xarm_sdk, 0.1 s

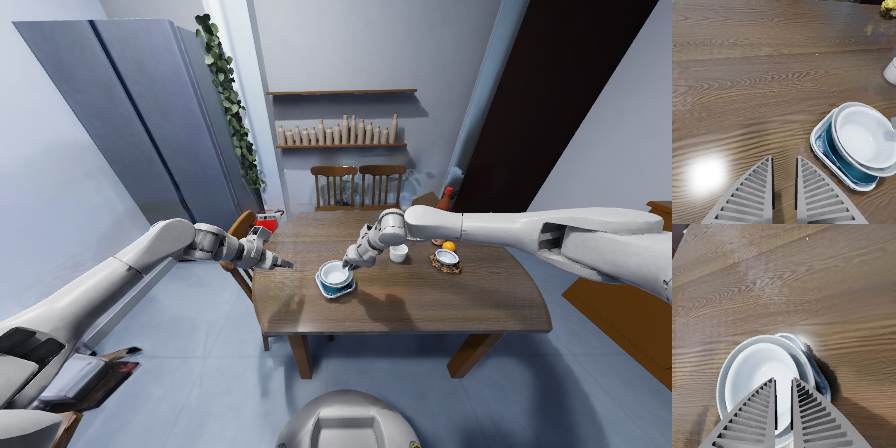R 591 -14 113, 38 32 -86, -6 -93 -37, 15. L 581 223 140, 50 -38 -78, -35 -91 22, 24. Base. Camera 51 27 689, 83 0 -56, -1 -100 -2
right.set_servo_cartesian([590.6, -14.4, 112.9, -156.7, -19.7, -11.8])
right.set_gripper_position(109)
left.set_servo_cartesian([581.0, 222.9, 139.7, 164.1, -35.9, -11.8])
left.set_gripper_position(168)
base.move(0.0, 0.0, 0.0)

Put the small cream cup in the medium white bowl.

right.set_servo_cartesian([597.7, -9.8, 118.7, -156.6, -19.7, -12.0])
right.set_gripper_position(113)
left.set_servo_cartesian([581.3, 223.1, 139.7, 164.1, -36.0, -11.7])
left.set_gripper_position(171)
